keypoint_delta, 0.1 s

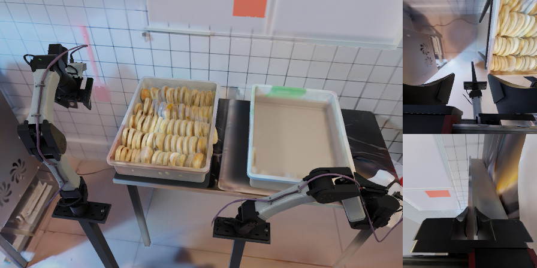R 606 980 710, 13 1 99, -3 100 0, 14. L -466 786 901, 8 89 45, 99 -2 -14, 87. Camera 1081, 0 72 69, 100 -1 0

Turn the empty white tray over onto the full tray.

R486451503497518500503489499 L500500500
